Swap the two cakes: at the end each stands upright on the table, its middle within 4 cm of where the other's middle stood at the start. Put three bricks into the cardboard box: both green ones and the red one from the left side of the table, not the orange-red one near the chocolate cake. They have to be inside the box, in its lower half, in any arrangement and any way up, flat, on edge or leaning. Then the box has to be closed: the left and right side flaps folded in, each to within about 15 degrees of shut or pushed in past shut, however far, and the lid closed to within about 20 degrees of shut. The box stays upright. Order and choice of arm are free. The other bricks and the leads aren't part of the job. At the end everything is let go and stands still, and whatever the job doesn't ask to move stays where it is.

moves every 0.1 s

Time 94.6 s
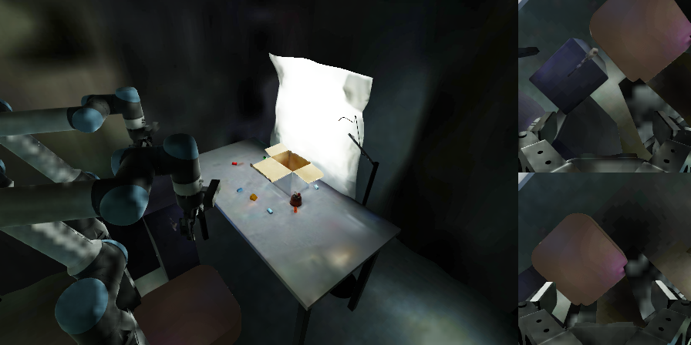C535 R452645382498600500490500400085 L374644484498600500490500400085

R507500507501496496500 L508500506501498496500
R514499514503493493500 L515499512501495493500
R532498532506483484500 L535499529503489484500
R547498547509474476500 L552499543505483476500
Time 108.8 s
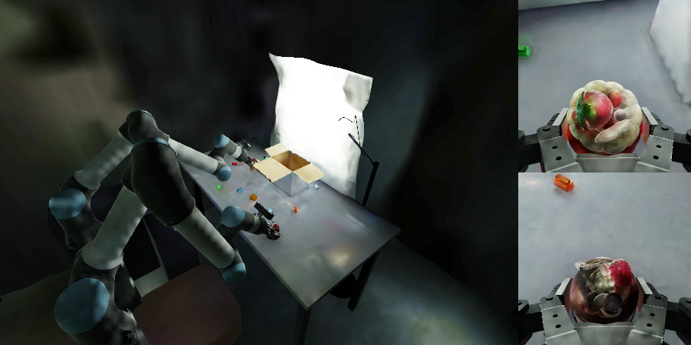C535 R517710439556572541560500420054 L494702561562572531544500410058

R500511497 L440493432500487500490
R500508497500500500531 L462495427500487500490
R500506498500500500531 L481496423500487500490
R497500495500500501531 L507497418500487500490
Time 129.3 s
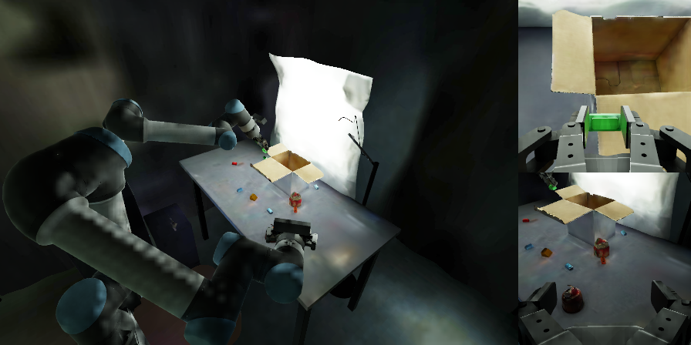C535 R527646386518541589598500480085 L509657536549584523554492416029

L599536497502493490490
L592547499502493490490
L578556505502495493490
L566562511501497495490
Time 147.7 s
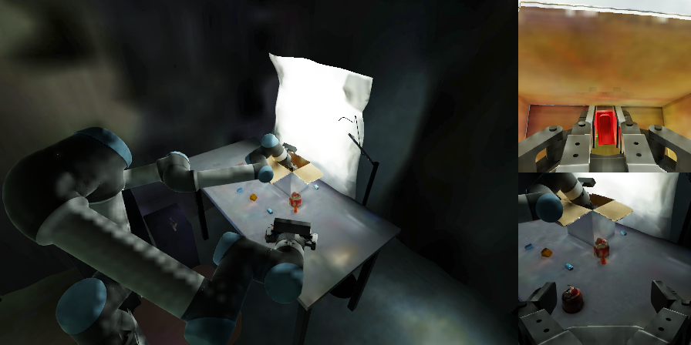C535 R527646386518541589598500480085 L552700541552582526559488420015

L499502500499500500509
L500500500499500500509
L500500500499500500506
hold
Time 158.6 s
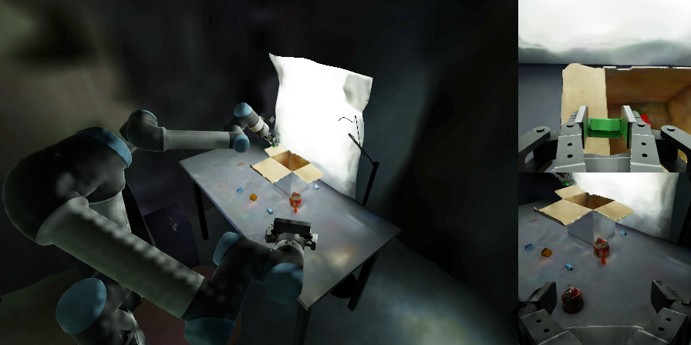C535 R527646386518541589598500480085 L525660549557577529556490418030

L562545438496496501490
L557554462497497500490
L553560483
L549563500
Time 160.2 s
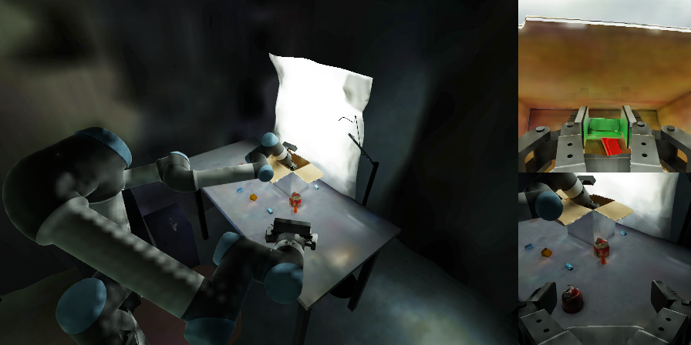C535 R527646386518541589598500480085 L552698541552581526558488420030

L493514498497500505490
L495510499498500503490
L497507500
L498504501499500501514
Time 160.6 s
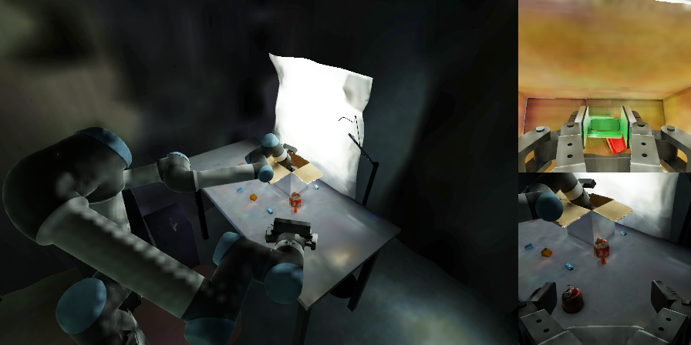C535 R527646386518541589598500480085 L551701540549584524559488420030

L499501501499500500511
L499499502499500500511
L499499502500500500511
L499500502500500500510
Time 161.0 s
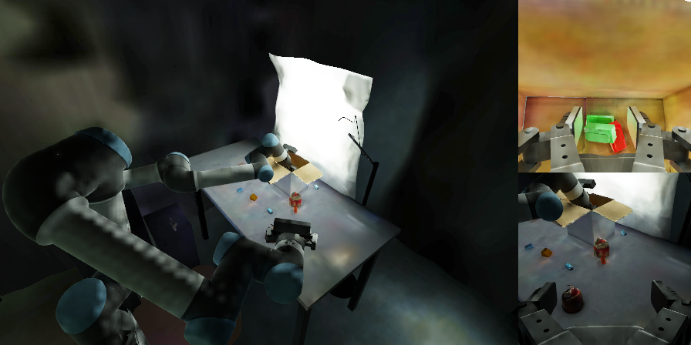C535 R527646386518541589598500480085 L550701540549584523558488420042

hold
hold
L500498502
L500497502
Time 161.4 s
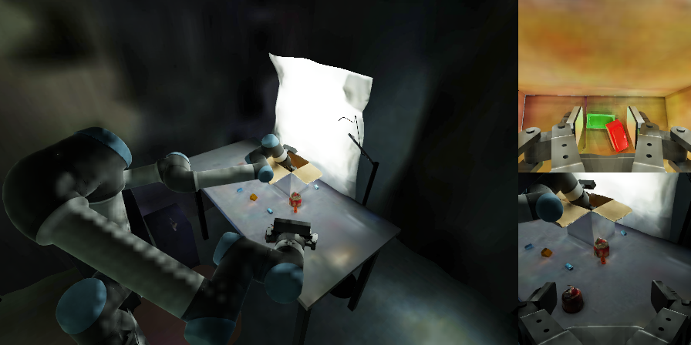C535 R527646386518541589598500480085 L550702540549584523558488420041

L500497502
L500498502
L500498502
L500498502
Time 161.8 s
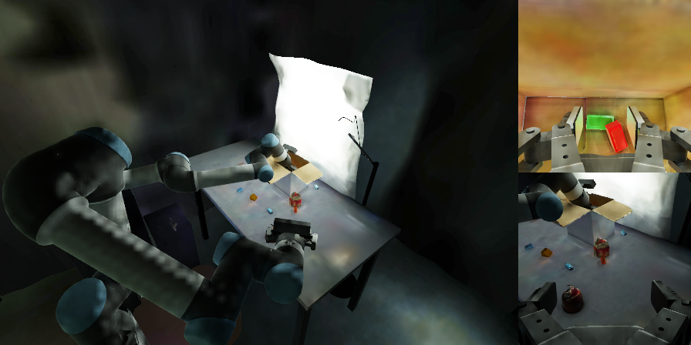C535 R527646386518541589598500480085 L550701540549584523558488420041

hold
hold
hold
hold
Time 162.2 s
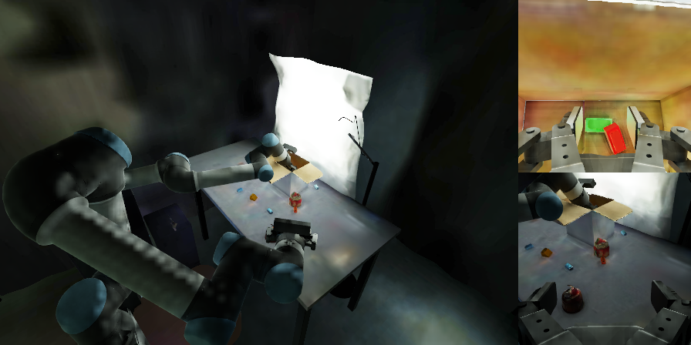C535 R527646386518541589598500480085 L550701540549584523558488420041

hold
hold
hold
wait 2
R502503508500501500500 L501498500500499499500
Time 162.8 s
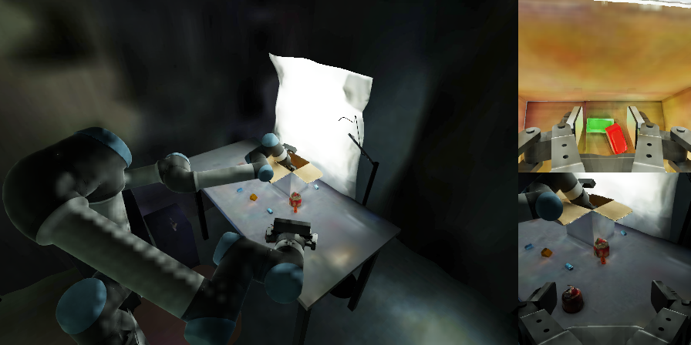C535 R527646386518541589598500480085 L550701540549584524558488420041

R505506517 L502496501501499498500
R511515539499503501487 L504489503502499496500
R516523560499504501487 L507481504504499494500
R520531579498506501476 L508473505505499493500
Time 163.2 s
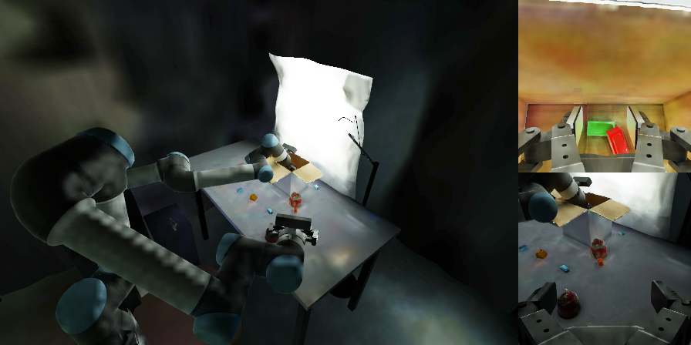C535 R530648393520542589598500478081 L551701541551582525559488420041

R523536592498506501476 L508467505506499492500
R524539599498507501474 L500458501504499494500
R524540603498507501479 L492450496503500496500
R525541605498508501474 L478439488502500497500
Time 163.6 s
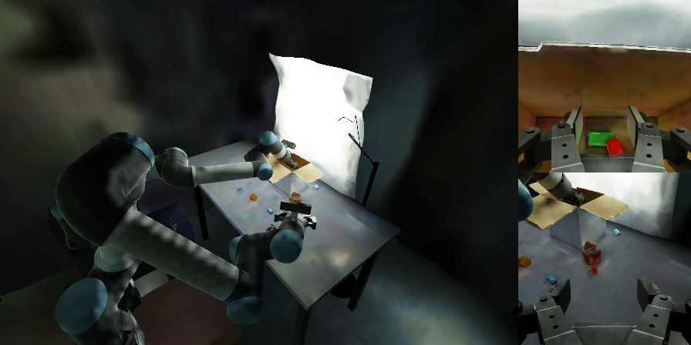C535 R536657416524544586596500473058 L551693542554579528559488420041

R526541606498508501479 L466430481
R526541606498508501475 L453426477502502497500
R527542606498508501478 L443425476502504497500
R527543605498507501475 L430430480504509494491
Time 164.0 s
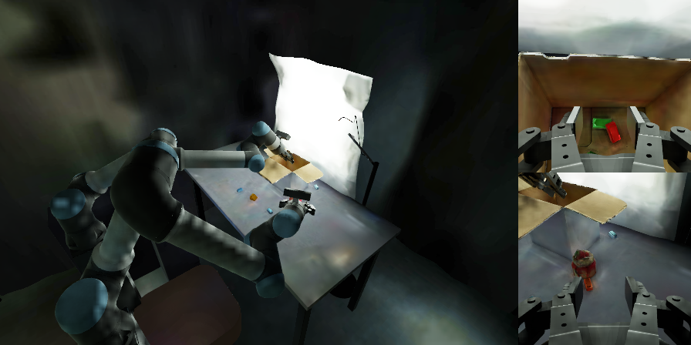C535 R543667441529546584594500467037 L541677538556578529558488419041

R527545605498507501479 L420436484506513492491
R526547604498507501474 L411444490508518489483
R526549603497507501479 L405451496509521487483
R526547600497507501477 L411467506510523485481
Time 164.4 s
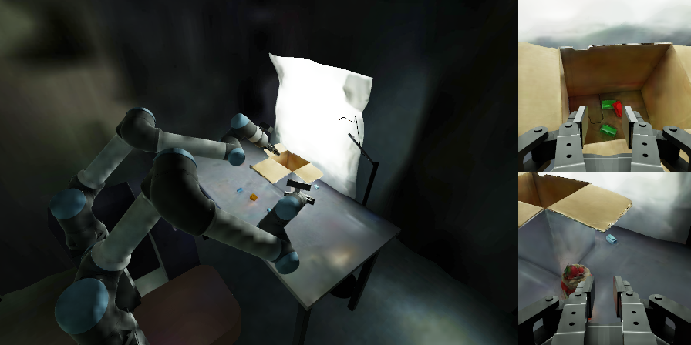C535 R549677463533548581592500462019 L525665536563573526548489413032

R526545597498507501481 L419481514511524485484
R527535588498505501488 L439506528512525484481
R527526579499503500492 L456526539512525484484
R521502559 L476544548512524485482
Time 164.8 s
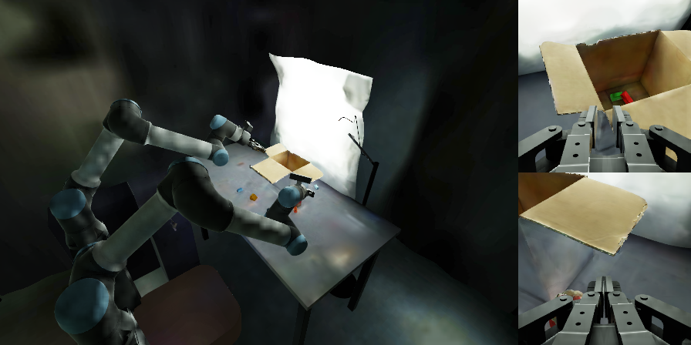C535 R556687487537550578590500457001 L506665542578561516525493404013

R515481541 L491557554511523486484
R508461525 L512553546509518489490
R503447515 L529545537506514492492
R497439513 L534523524504509494500
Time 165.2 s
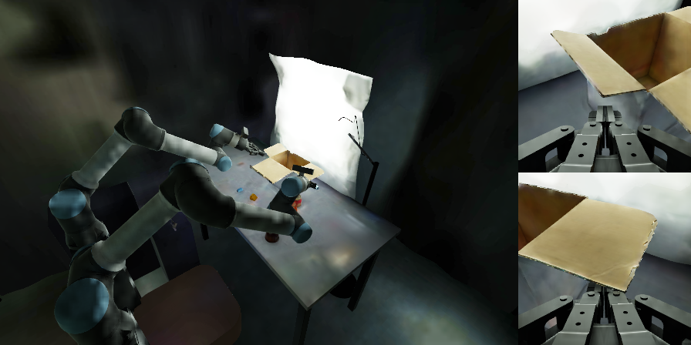C535 R559680495537550578590500457001 L508677553585552507509499400002

R493433515 L533505514502505497500
R485436522 L524486507501502498500
R479439529 L516473502
R472450538 L512466497
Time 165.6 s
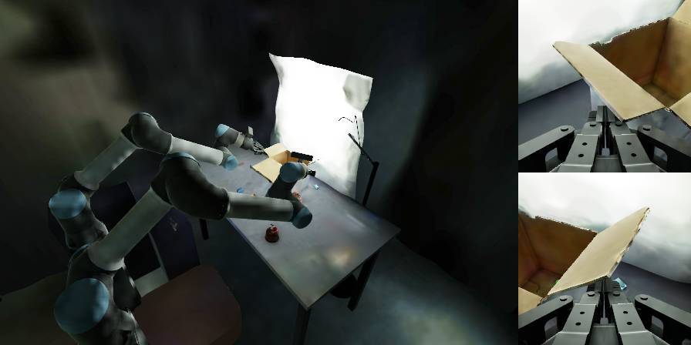C535 R556666499537550578590500457001 L514677556586551505506500400002

R467460545 L511462492
R463476550 L513461485
R461489553 L515462480
R462506552 L519467474
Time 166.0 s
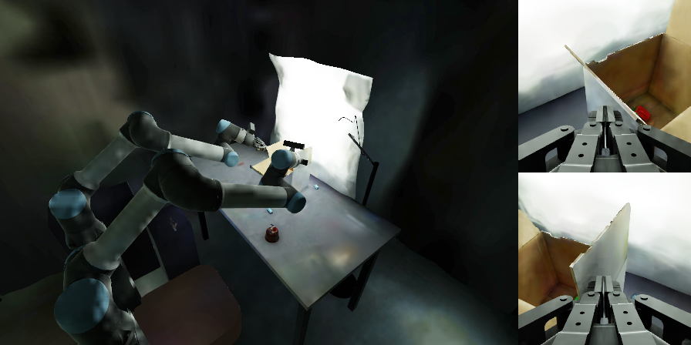C535 R548659511537550578590500457001 L516670554586551505506500400002

R464520550 L521473470
R470532541 L523482467
R476539533 L524489466
R483536523 L524499467
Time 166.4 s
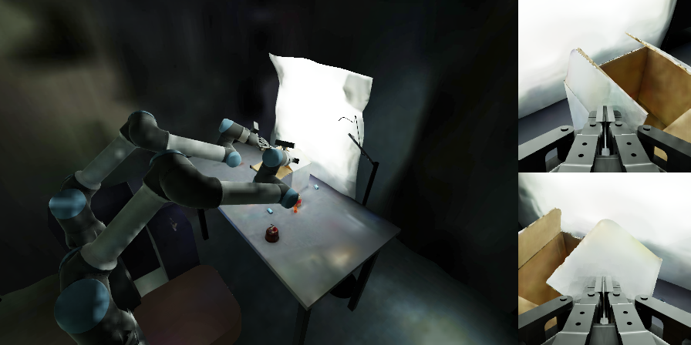C535 R540665521537550578590500457001 L521667547586551505506500400002

R489531515 L523506469
R494521509 L519513474
R497513505 L515518479
R498508503 L511517485
